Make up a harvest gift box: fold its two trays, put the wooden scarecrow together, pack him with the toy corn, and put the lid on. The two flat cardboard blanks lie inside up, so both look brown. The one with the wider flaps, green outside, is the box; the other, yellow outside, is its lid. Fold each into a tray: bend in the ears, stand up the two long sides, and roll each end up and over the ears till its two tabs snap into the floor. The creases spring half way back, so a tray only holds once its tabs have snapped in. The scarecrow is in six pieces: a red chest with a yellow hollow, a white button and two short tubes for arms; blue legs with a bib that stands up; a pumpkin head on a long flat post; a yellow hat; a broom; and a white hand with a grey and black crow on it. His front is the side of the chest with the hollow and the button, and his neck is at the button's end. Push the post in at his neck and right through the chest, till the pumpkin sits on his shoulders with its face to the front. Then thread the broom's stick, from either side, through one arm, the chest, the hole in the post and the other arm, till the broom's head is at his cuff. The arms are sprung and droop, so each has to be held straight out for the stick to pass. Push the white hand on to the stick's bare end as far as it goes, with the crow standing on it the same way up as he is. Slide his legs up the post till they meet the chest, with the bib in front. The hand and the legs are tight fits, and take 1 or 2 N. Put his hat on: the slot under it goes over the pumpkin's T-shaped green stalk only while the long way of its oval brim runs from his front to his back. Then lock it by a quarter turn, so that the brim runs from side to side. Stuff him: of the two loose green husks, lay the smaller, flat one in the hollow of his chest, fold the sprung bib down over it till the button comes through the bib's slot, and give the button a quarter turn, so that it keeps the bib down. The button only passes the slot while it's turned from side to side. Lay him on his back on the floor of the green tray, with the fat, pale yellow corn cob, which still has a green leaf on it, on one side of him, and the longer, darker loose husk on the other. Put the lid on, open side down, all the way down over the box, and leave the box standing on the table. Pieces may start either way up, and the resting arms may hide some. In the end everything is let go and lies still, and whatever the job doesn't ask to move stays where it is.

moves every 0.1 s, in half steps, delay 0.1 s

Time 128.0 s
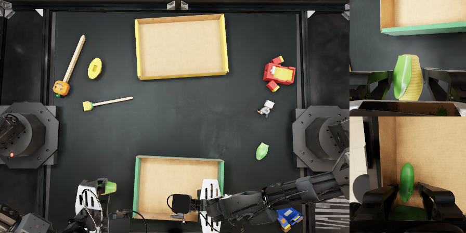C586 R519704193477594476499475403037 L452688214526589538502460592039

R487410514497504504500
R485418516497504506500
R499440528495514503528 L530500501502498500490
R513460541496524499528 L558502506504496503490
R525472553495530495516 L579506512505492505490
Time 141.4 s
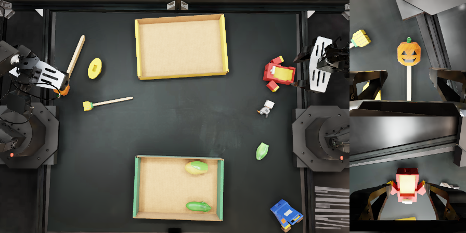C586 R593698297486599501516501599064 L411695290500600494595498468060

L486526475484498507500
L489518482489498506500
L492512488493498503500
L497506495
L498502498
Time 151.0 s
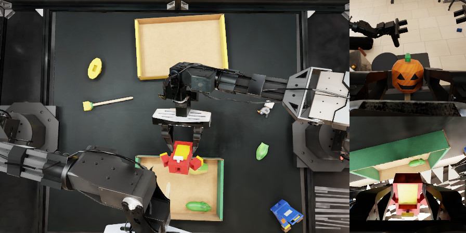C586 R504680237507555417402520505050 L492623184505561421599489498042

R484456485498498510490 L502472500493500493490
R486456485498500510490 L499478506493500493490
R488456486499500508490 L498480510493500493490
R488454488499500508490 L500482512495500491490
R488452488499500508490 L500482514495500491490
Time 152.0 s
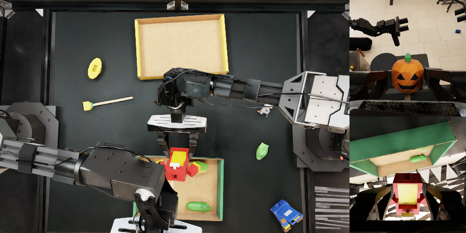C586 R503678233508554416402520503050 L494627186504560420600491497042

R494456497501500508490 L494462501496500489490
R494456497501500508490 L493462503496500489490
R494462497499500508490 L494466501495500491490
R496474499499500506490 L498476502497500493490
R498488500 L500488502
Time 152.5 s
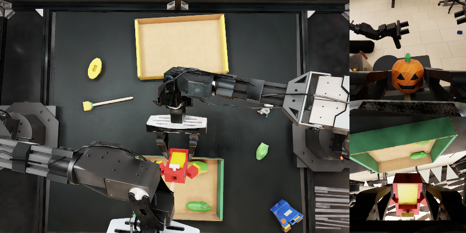C586 R502673233507554416401517503050 L493623186505559419599487497042

R500494500 L500492500
L500492500
L500496498
hold
hold
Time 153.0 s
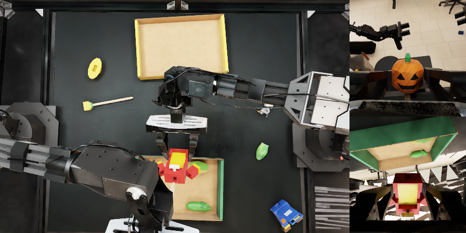C586 R502673233506554416401516503050 L493622186506558419599486497042

hold
R497494504 L495498505498500498490
R494490509 L490496508498502498490
R494490509 L490500510
R497496508 L495510507
R499504508 L497514504
R497504506 L497514504
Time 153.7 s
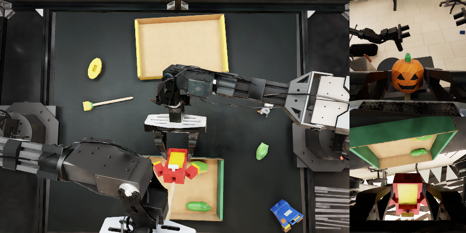C586 R501670233506554416401515502050 L492620187507557418599483497042

R497504504 L499516506
R499504504 L499516506
R500502502 L501516506
R498502500 L501514506
R498500500 L501512506
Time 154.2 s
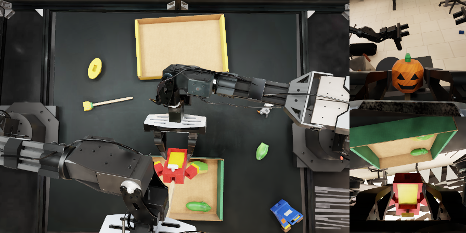C586 R501670233506554416401516503050 L492621188507558419599484497042

R498500500 L501512506
R499498496 L501512506
R499498496 L501512504
R499498494 L501512504
R499498494 L501510504
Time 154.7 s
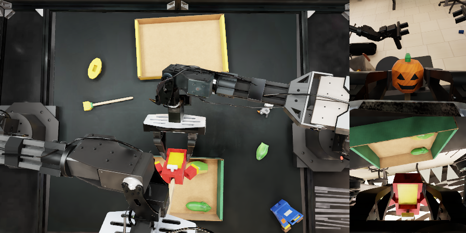C586 R501669233506554416401516503050 L492622189506558419599484496042

L500510502
L502508502
L502508502
L502508502
L502508500
L502508502
L500506500
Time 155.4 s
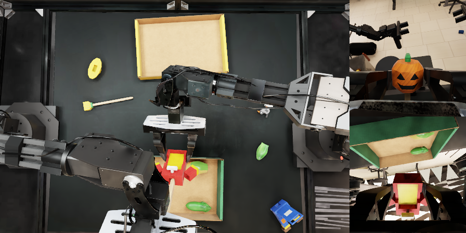C586 R501669232506554416401516503050 L492623189506558419599485497042

hold
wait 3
R498496498 L501506504
R499492494 L503510509
R497488491 L503510509
R498488489 L504510511
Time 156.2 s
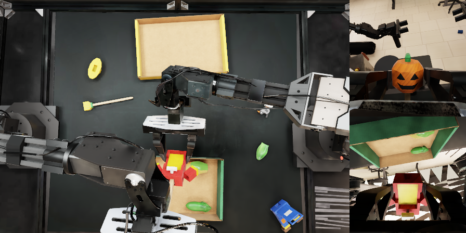C586 R500668232506554416401516503050 L492625190506558419599485497042

R498486489 L502512511
R498488489 L504510511
R498488489 L502510511
R498488487 L502508511
R498488489 L502508511
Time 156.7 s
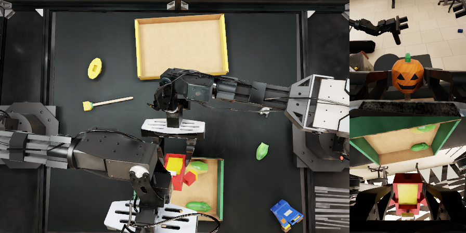C586 R500666229506554416401516503050 L493628192506558419599486497042

R498486489 L503506509
R498488489 L502504511
R497488491 L502506511
R497488491 L502506511
R498486487 L502508513
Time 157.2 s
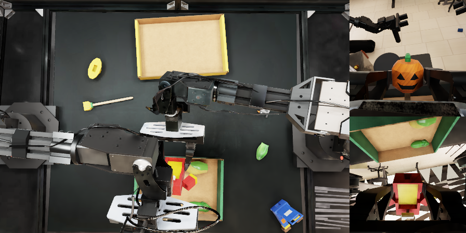C586 R499664227506554416401516503050 L493630194505558419599486496042

R498484487 L504508513
R498482487 L505510515
R496482487 L505512517
R496486487 L503510515
R496486487 L504512513
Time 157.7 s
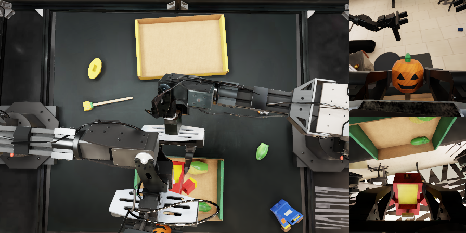C586 R499661225506555416401516503050 L493632196506558418599485496042

R496484487 L503512515
R498486487 L505510515
R498486487 L505512515
R497484485 L505512517
R496486487 L504512513
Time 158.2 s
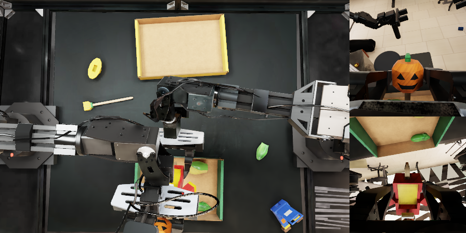C586 R498659223506555416401516503050 L494634198506558418599485496042

R499486486 L506512513
R498486487 L505516517
R498486487 L505516515
R498488487 L505516515
R499488486 L506516513
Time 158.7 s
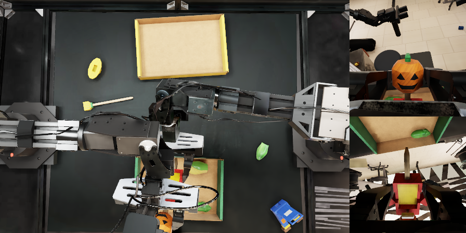C586 R498656221506554416401516504050 L494636200506557418599485496042

R499488486 L506516513
R497488485 L505518515
R497486483 L507520516
R499488486 L507520516
R500494488 L506516511
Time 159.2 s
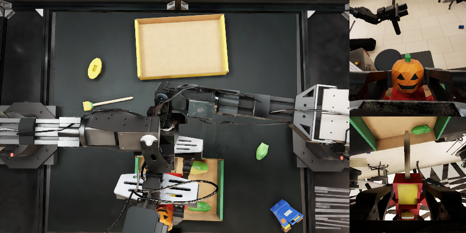C586 R497654219506554416401516504050 L494637202506557418599484496042

R499498492 L506514509
R499498494 L506512509
R499498494 L505512507
R501500494 L505512507
R501500496 L505510507
R501500494 L505510507
R501500496 L505508507
R499498496 L503508507
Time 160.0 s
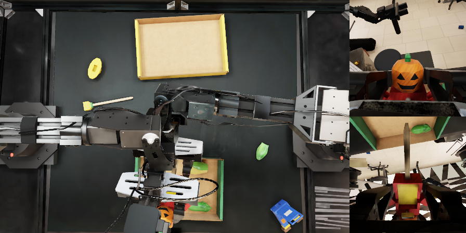C586 R497654219506555417401516504050 L494638202506557418599484496042

R500500500 L500500500500500500490
L500500500
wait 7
L500500500500500500514
L500502500500500500511
R500504502 L500500498500500500507
R499508508 L495496491
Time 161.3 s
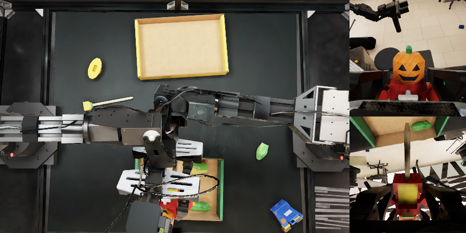C586 R497653218506553415401516503050 L495639204507558419599485497052

R500508510 L496496489
R499506508 L495494491
R499504506 L495496491504502499500
R499504506 L497496493511500498500
R499502506 L497496495525496496500
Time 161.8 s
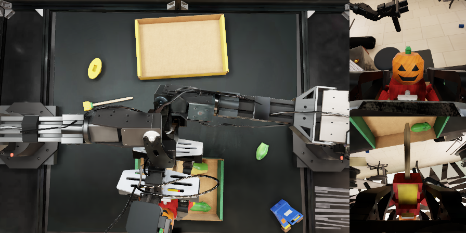C586 R497653218506554416401516503050 L494640203506560420599486496052

R499502506 L500492500538494495500
L502486502544492492500
L501486504544494492500
L501482504532496491500
L503482507522496492500
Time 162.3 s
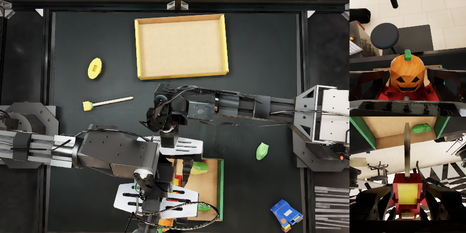C586 R497653219506554416401516503050 L494642203509580440599486495052

L503484507511496494476
L503482505505498495476
L503482505501498496487
L502484502501498496487
L504484503501498494487
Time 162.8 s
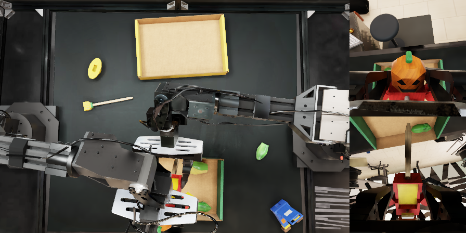C586 R497653219506554416401516504050 L494641203510582444599485496042

L502486502
L503488505
R499502494502500500515 L502486502
R499504492504500501515 L502488502
R498496487502500498512 L500490502
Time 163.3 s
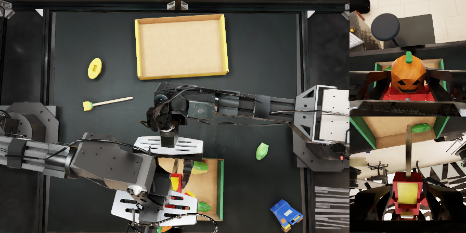C586 R497653219506554416401516504062 L495640203512582444599484496042

R497486481
R497478473
R495474469 L500506502
R497476469 L501508504
R497478471 L503506505
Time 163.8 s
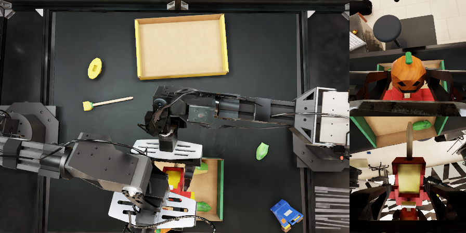C586 R496650216505555417402517505064 L494639203512582444598483496042

R497480473 L501506504
R499480473 L503506505
R499486473 L502506502
R499486473 L502506502
R499486473 L502506502
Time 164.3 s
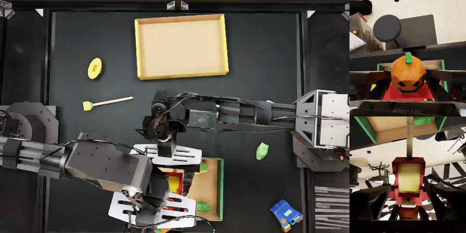C586 R495647214505555417401516505064 L494639203512582444598482496042

R499486473 L501506504
R500490476 L502506502
R500496480 L500504502
R502498480500496500474 L502504502
R502498480500496500474 L502504502
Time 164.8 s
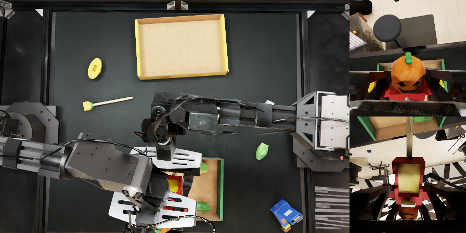C586 R495646213505556417401516505055 L494639203512582444598483496042

R501500482500496500484 L500504502
R499500482498498500488
R501502484498498500488
R500504486500498500488
R500502488
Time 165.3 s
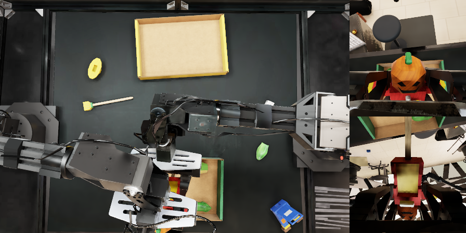C586 R495645213505555417401516504051 L494639203512582444598483496042

R502502490
R502502490 L502502502
R502502490 L502502502
R502502490 L503502505
R502502490 L503502505
R501502492 L502502502
R501500492 L503500505
R501502492 L501500504
R501500492 L501500504
R501500492 L501500504
R501500492 L501500504
R501502492 L501500504
R501500494 L503500505
R501500492 L503498505
R501502492 L503500505
R501502494 L503500505
R503500492 L503500505500498500521
R503500492 L503500505500498500521
R503500494 L501498504500500500514
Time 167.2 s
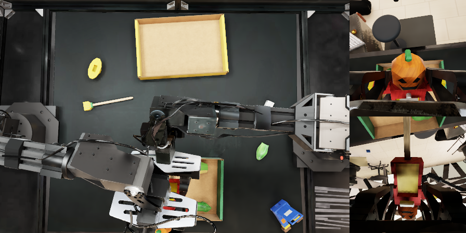C586 R495646210506556417401515503051 L495639204512582444599483497060

R501498508 L497498495
R498496510
R498496510 L498498498
R498498510
R499496508
R499498508 L499500496
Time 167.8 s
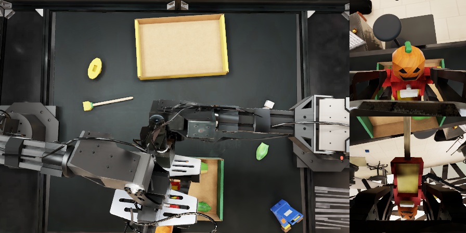C586 R495646210506555417401516503051 L495639204512582444599483496061

R506510525507498507490 L496476513
R513526541514496515490 L493450529
R518532556519494520490 L491432541
R513514543516498515490 L493452525
R516518550519494520490 L482494521501488506489
R522528559524488525490 L468526521503476515489
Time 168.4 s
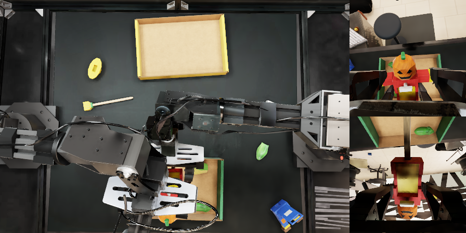C586 R498652218504563422400505499051 L494632211511583445599485498057

R521524551521490520490 L469524517502480513494
R520528558523490520490 L463526526504476511500
R525534565526484523490 L456536533506470513500
R519524552521488518490 L463526524505478509500
R519524552522486516490 L463528524505476509500
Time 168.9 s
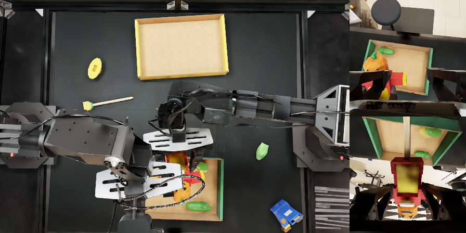C586 R502659228502574433401491487051 L487640218513586451598495517051

R522532561525482521490 L456540531504470513500
R519526550522486516490 L463530524503478509500
R519526554522484516490 L463534528505476509500
R522530561525478517490 L456542531506472509500
R517524552522484514490 L463534526505476507500
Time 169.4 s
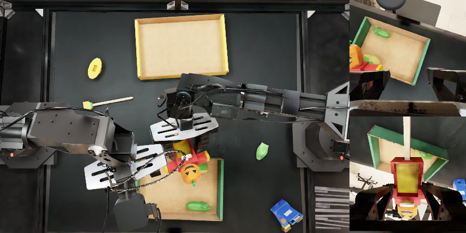C586 R506665238501583444406482471051 L479648225515589458593503537051

R519524554522482512490 L462536530505476507500
R522530559524476512490 L458544533506470509500
R519524552520480512490 L464538528505476507500
R521526554521480510490 L462542530505476507500
R522530559525474510490 L458548533507470507500
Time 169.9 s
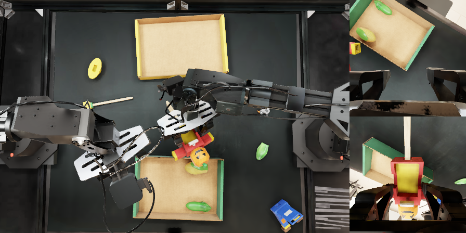C586 R509671247502589455413479454051 L472656233517592465583506555051

R519524552521478510490 L463540528505474507500
R519524554521476508490 L460542529505474507500
R520528558523472508490 L455548535507472507500
R519524552521478506490 L462544530507476505500
R519524552520476504490 L462546532507474505500
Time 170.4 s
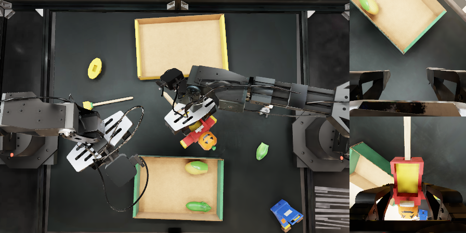C586 R513678256505594468425482436051 L463665241519594473569506572051

R522526559522470504490 L455552535507470507500
R519524552520474504490 L462546532505476505500
R519526554520474502490 L459548533505474505500
R522530559520470502490 L455552537507470507500
R519526552516474501490 L462546530505474507500
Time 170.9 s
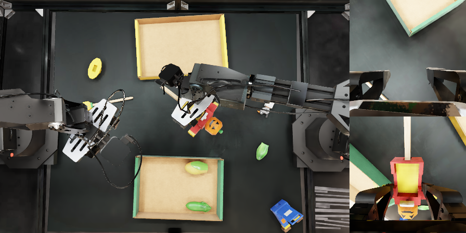C586 R517683265508598480442488420051 L455675249520596482551505586051

R521528554516474499490 L460548531505474505500
R522532559519470497490 L455554537507470505500
R521530551517474497490 L462546530505476505500
R521534553516472493490 L460548531505474507500
R524540557518466491490 L455554535505470507500
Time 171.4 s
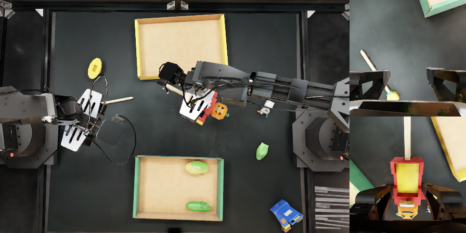C586 R520687273511599490459495409051 L447683257520597490532503595051

R522536549514472492490 L463546528505476507500
R514524535509486494490 L460548529505474509500
R508516522507494495490 L455554535505468509500
R507512516507496497490 L461544527505474509500
R506510513505496497490 L465542526503476509500
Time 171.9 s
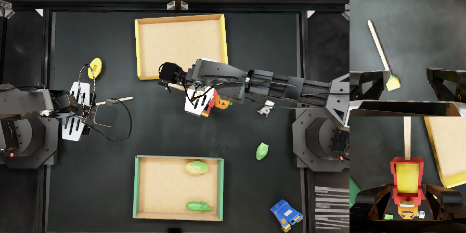C586 R522691278513599496469500405051 L439692265517598498508501600051

R506510511505496497490 L463542524503478509500
R506510511 L463544526503476509500
R505508509 L473532515501484508500
R505506507 L474530510501488508500
R503504505 L476530508501488508500
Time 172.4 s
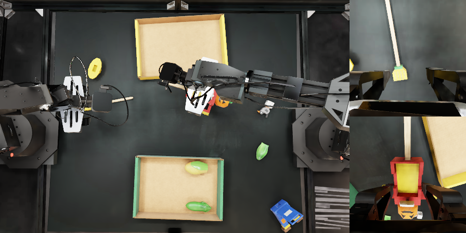C586 R522692279514599498470502405051 L434698270514599502494499600051

L476528508501488508500
L478526508499490508500
L479524504499492506500
L479524504499492506500
L479522502499492508500
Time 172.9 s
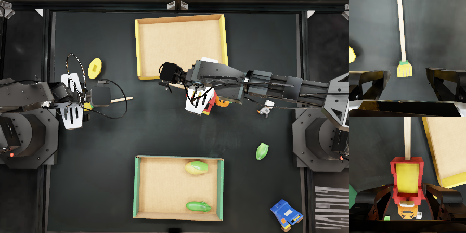C586 R522692279515599498471502404051 L432701272512599503485499599051

L479522504499494508500
L484518501499496506500
L486516498
L489512496
L489512494
